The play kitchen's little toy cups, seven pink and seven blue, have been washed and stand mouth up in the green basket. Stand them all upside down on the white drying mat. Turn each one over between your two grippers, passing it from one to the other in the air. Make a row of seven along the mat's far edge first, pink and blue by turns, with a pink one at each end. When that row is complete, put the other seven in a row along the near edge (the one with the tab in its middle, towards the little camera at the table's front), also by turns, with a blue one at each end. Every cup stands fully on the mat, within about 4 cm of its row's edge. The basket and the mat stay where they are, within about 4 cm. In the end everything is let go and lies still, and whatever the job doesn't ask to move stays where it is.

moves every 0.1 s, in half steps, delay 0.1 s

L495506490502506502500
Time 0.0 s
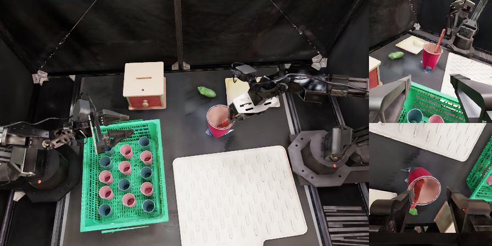C564 R535700345463593502416468456053 L454692337591525532462522590053

L491512479504510504500
L484522467515522517500
L483528457524532530500
L479532454533540541500
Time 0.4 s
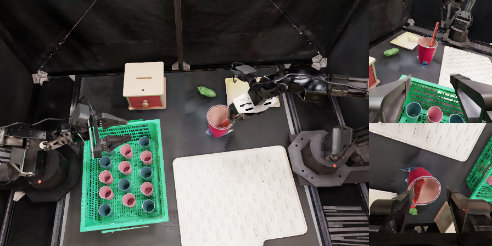C564 R535700345463593502416468456053 L452696330592532522473512596053

L479534460537542547500
L481526464537544549500
L482524469538546551500
L486522471536548553500
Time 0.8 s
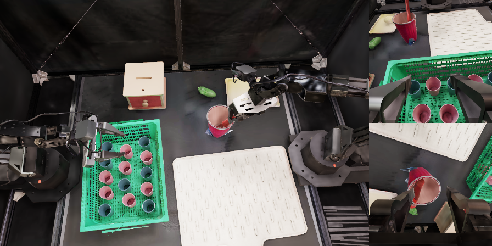C564 R535700345463593502416468456053 L447704322580560505507483598053

L486524475534548557500
L488522477532548556500
L490522475530548556500
L492526477528546554500
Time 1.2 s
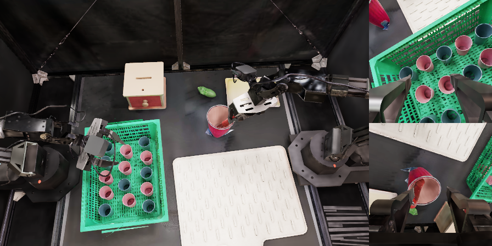C564 R535700345463593502416468456053 L444710318558582499539473588053

L493528479526542552500
L497524488517528539500
L501522492508516527500
L504508498503506512500
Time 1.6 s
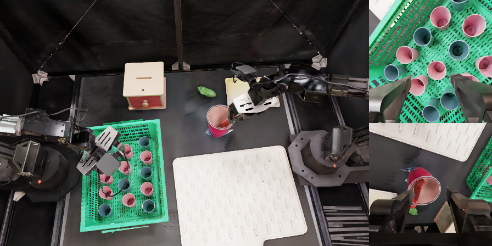C564 R535700345463593502416468456053 L442716315533595501563478574053

L506498500
L508492499
L508490499
L510488499
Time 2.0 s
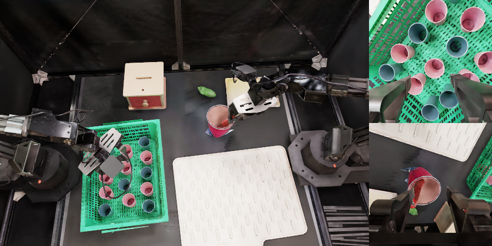C564 R535700345463593502416468456053 L442717315530595501564479574053

L510488501
L506492500
L502496500
hold
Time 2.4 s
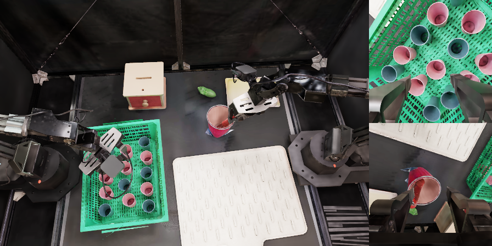C564 R535700345463593502416468456053 L443716315531595501564479574053

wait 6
L502516500500500506500
L500534500501500514500
L500566502502500530500
L500588502501500540500
L498580502501500536500
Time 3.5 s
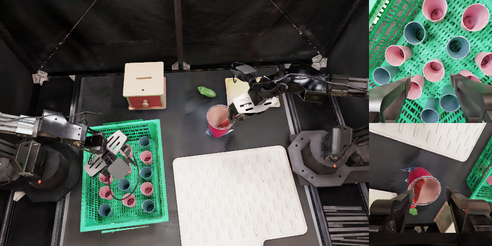C564 R535700345463593502416468456053 L443727315514599501567490573053

L494566502500500528500
L496544502501500520500
L498532500501498514500
L498520500501498508489
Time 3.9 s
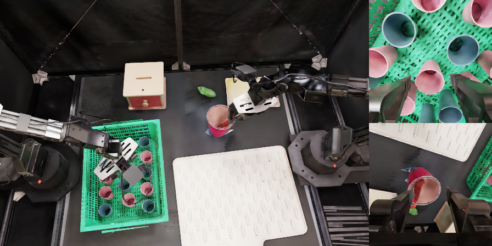C564 R535700345463593502416468456053 L443734315503600501568497573053

L496510500500498504489
R494498494500498502500 L498504500500500502483
R491496487502496504500 L498504500500500502489
R480490478505492516500 L498490500500500496492
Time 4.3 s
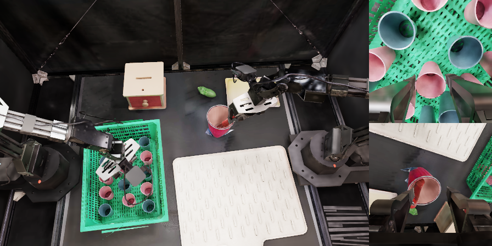C564 R535700345462593502416467456053 L443735315502600502568498573040

R474486470508488527500 L496474500501498490492
R468480466511486541500 L498436500500498472492
R468480466514486549500 L496408502499500458490
R466480465516486555500 L506402502500500442490
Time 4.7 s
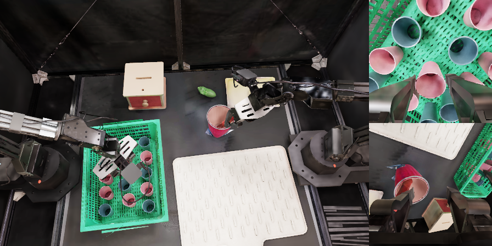C564 R529698340441580505430452447053 L445723315522598501566484573039

R467478463516486559500 L516410501501500432490
R465476463512486559500 L530424504501498426490
R465478463510486557500 L538436505502498424490
R462478465510488555500 L552442508504498424490
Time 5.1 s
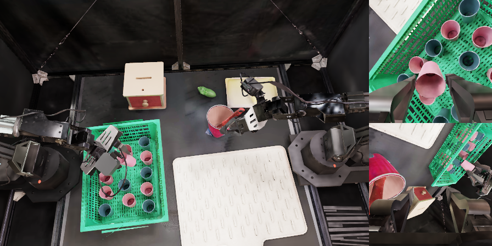C564 R523696335419559505451438439053 L449709315559581502554459574039

R463478463510488553500 L561444511504498424490
R461480463508488551500 L577444512505498426490
R461482463507488547500 L589446515505498428490
R460482465507488547500 L599452515507498432490
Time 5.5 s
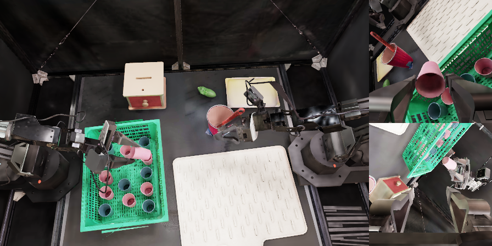C564 R515692328404527501479429433053 L466696317591540504526435572039

R458482465507488545500 L605456518505496434490
R456486469503490538500 L609464518504496440490
R454488471501492534500 L615464518504496442490
R462488477500494522500 L595472515505498460490
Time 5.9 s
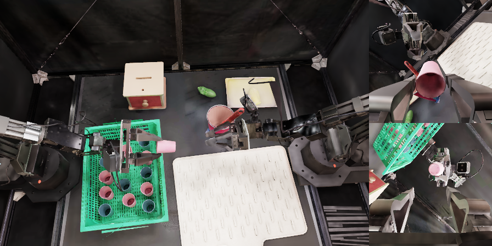C564 R508692324400507496497428431053 L485690319600506506500429570039

R465484483501496514500 L571484511502498478490
R477484490501498508500 L537494509501498490490
R486484493501498508500 L516498505
R495486492500498506500 L502496502
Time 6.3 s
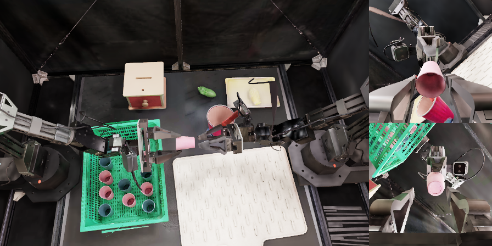C564 R505692323400504496500428431053 L492689320600499506495428570039

R494486494 L500498502
R496486494
R496486494
R496488496
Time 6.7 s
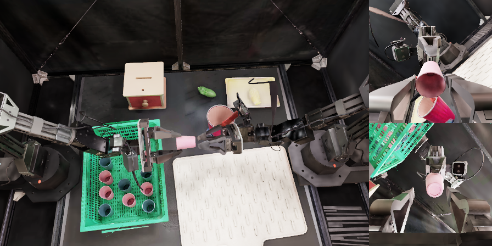C564 R504691323400503495501428431053 L492689320600499507495428570039

R498490498
R500494498
hold
R500496498
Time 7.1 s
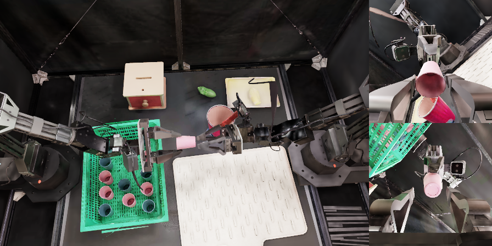C564 R504691322400502495502428431053 L492689320600499507494428570039

hold
hold
hold
hold
hold
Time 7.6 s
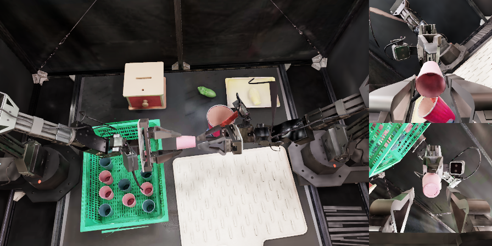C564 R504690322400502495503428431053 L492689320600499507494428570039

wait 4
R488500499
R474498498
R466504500502500498492
R466510498502500496492
R478512498500500496485
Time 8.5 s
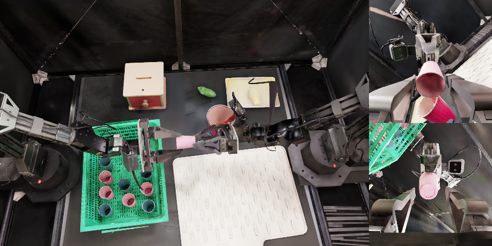C564 R499689322400501495503428431044 L492689320600499507494428570039

R490510499500500498489
R496510502500500498483
R496508500500500498488
R496506500500500498492 L500500502500500502514
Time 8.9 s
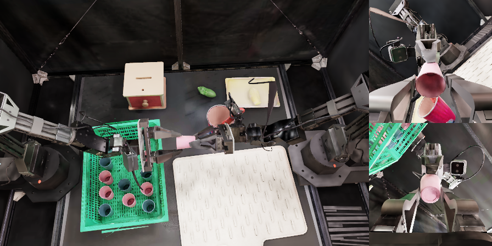C564 R498689322400501495502428431032 L492689320600499507494428569041

R496506500500500498493 L500502500500500502506
R512506501500500498493 L490500499500502500510
R528506500 L482496499500502500505
R566514505507500490490 L458498495498500502505
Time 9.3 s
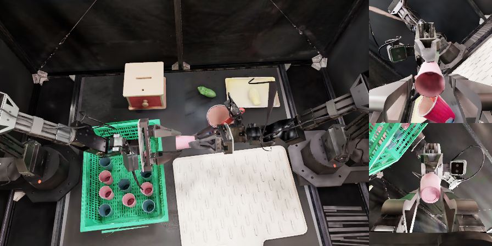C564 R500690322400502495502428431032 L490689320600499507495428569052

R596520509513500485490 L438500491496500506500
R615532512526500472490 L425508480489504519500
R623540517537500463490 L420516472482506531500
R627548519541496457490 L422524464479506539500
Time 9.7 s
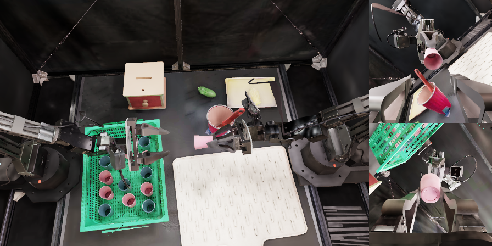C564 R516691324401515495494439421032 L480689319599509506501432573052

R627556521541496455490 L429530463479506541500
R629564523544494453490 L433536461477506542500
R631566520544490451490 L435538461479506545500
R633572520544486447490 L433542461480504551500
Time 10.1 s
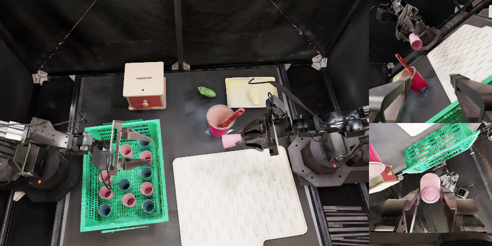C564 R538697327408539499486465407032 L468693314595533501518445581052

R633578522542486443490 L433542459482504555500
R627584519533484434490 L435538457483504561500
R619582517527484430490 L437536455487504565500
R595580517516490423490 L441538460491502570500
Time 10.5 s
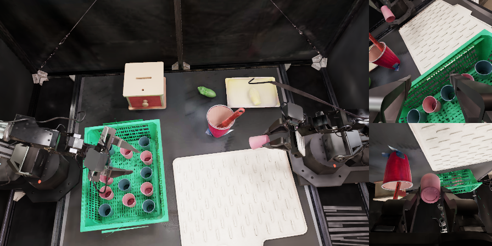C564 R561710331428569504490494401032 L456701307577564495536464586052

R573580511508494418490 L445538460493502572500
R554588506502496420490 L450542464499504564500
R542594501497498426490 L456546467502504558500
R526572500496500442490 L470542476503504542500
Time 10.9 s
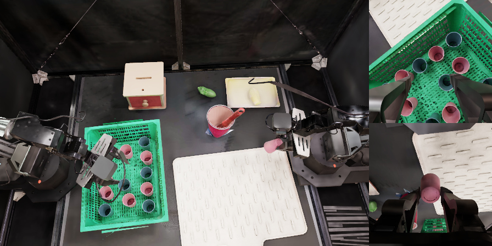C564 R572725332470595504493502400032 L446709301543590493549484586052

R514548501497502458490 L483534483504504528500
R506524500498502478490 L493520491503502514500
R504512500499502490490 L499508492502502506500
R504504500 L500502496
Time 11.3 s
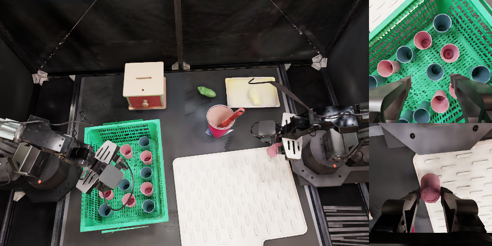C564 R573729332482598503493502400032 L444712300535593493550487585052

R504504500 L502500496
R504504500 L502500496
R504504498 L502500494
R504502500 L500500496
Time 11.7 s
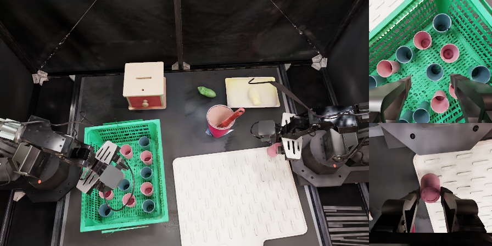C564 R573729333482598503493502400032 L445712300535594493551487585052

R502502498
hold
hold
hold
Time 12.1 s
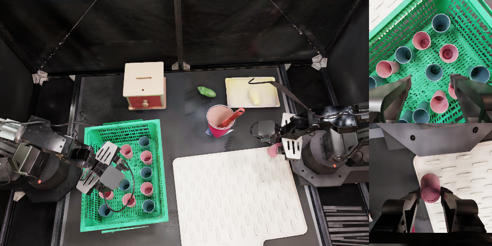C564 R573730332484599503493502400032 L445713300534594493551487585052

hold
R502510500499500492490 L500512500502500506500
R506520500499500484490 L500524500501500510500
R508526501500500478490 L500556500504500524500
R508528501500500478490 L498582502507500535500
R506524500499500482490 L498586502509500537500
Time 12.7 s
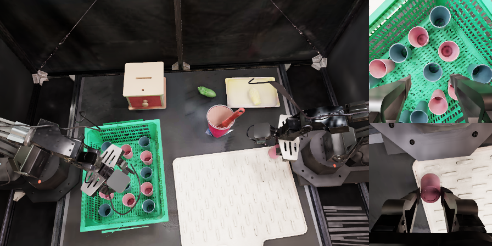C564 R575733332495600502493502400032 L445721299522598496553492585052

R506518500499500486490 L498578502508500533500
R502510500501500492514 L498560502506500525500
R502504500 L496546502505500518500
R502502502500500498510 L498530502503500512500
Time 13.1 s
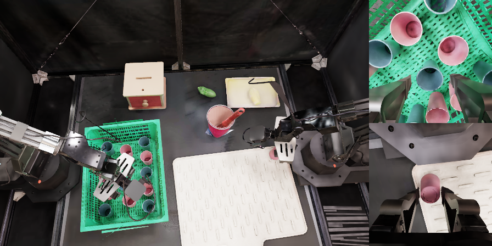C564 R575736332502600502493502400043 L444733300505600500553497584052

L498522502501500508500
R500492502501500508500 L498512502502500504489
R500484500501500516500 L500504502500500502489
R496464502503498536500 L500500500500500500483
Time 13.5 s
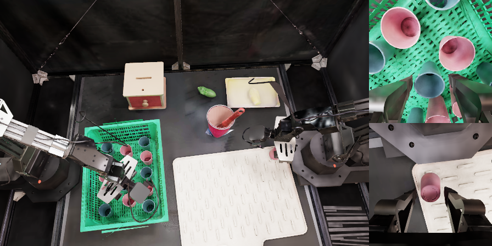C564 R574734332497600502492502400045 L444736300501600501554498584042

R494450500504498550500 L500500502500502500489
R478440498503502562508 L500484500498500494494
R464436495501502568508 L500470500497500488494
R453440490497504570500 L500430500492500471494
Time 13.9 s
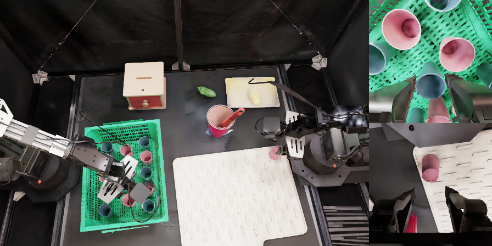C564 R568721332456590504490500400052 L445732299506600500553497585038

R449448488493508572500 L498402502491500459504
R445454486487512571500 L507396509490502443500
R443456484483512569500 L519404513489502431500
R427450485476512560500 L531420520492504423500
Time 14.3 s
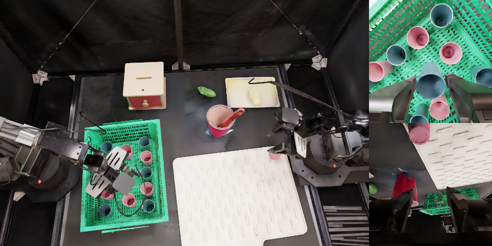C564 R557711330422562503485485402052 L448714300541591493551483584038

R409444481470510554500 L540432529496502421500
R395448484463512545500 L552440534502500422500
R391452486459514541500 L559442538506500422500
R389452486459512539500 L573444545514498425500
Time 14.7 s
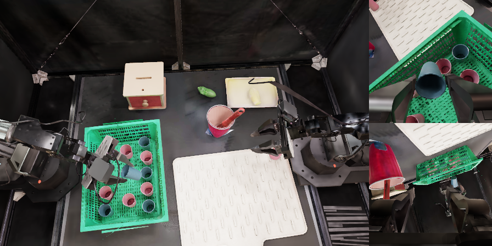C564 R541703327409541499484462409052 L456704304575565491541464583038

R387444482459508543500 L584444554518494425500
R385444480461502543500 L594448555523494430500
R385446478463500545500 L600454557529492432500
R391454480471498538500 L604462556529490438500
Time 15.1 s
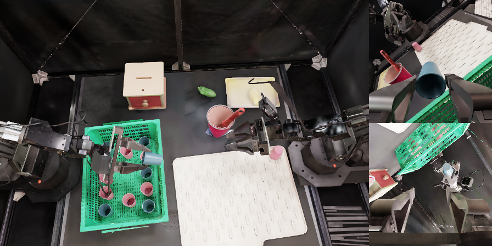C564 R521695325401517496492436424052 L473694312596527499517439578038

R395458482478498532500 L610462554526490442500
R423470486489498519500 L591472543517492461500
R447480488497498512500 L570480531510494477500
R475488490500498506500 L537490517505496490500
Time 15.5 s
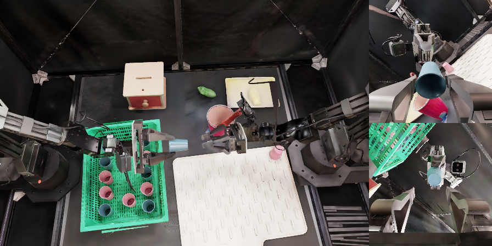C564 R505691323400504495500428431052 L491690319600501505497429570038

R491490491 L515492509502498494500
R498488494 L501494508
R502490494 L497496508
R502492494 L497496508
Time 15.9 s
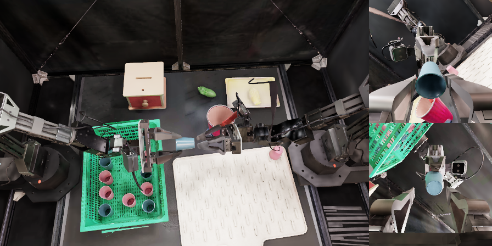C564 R504691323400503495501428431052 L492690319600500505496429570038

R502492496 L497496508
R502494496 L497498508
R502494498 L498498504
R502494500
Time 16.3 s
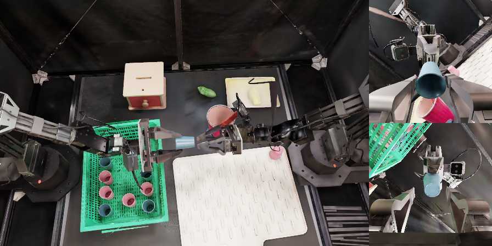C564 R504690322400502495502428431052 L492689320600499506495429570038

R502494500
hold
hold
hold
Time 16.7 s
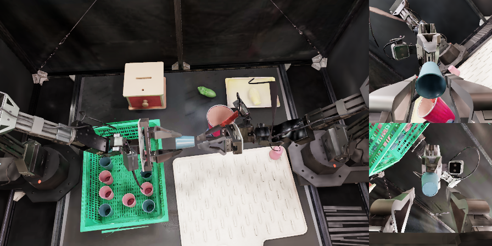C564 R504690322400502495503428431052 L492689320600499506495428570038

hold
R486504499
R470504498
R460504497500500500493
R460506499500500500493
R474504498500500500485
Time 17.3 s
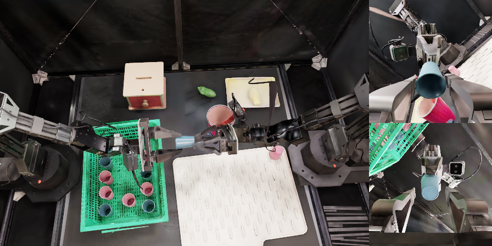C564 R499690322400502495503428431046 L492689320600499506495428570038

R484502499500500500489
R492500499500500500483
R494504500500500498488
R494504502500500498494 L500500500500500500514
